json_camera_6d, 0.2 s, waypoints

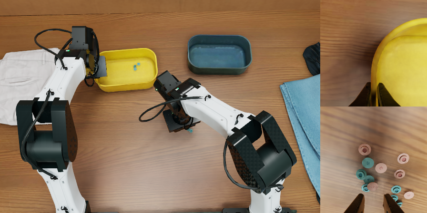R 67 59 915, 2 36 93, 95 -31 10, 18. L -222 -123 960, -4 -3 100, 99 -10 3, 4. Camera 905, 0 -35 -94
{"right": {"position": [0.067, 0.059, 0.915], "rotation": [-0.322, -0.879, 0.351, 0.946, -0.309, 0.096], "gripper": 0.018}, "left": {"position": [-0.222, -0.123, 0.960], "rotation": [-0.096, -0.995, -0.029, 0.995, -0.097, 0.034], "gripper": 0.004}}

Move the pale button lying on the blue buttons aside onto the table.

{"right": {"position": [0.064, 0.058, 0.920], "rotation": [-0.471, -0.816, 0.335, 0.882, -0.446, 0.153], "gripper": 0.017}, "left": {"position": [-0.222, -0.123, 0.960], "rotation": [-0.096, -0.995, -0.030, 0.995, -0.097, 0.033], "gripper": 0.001}}
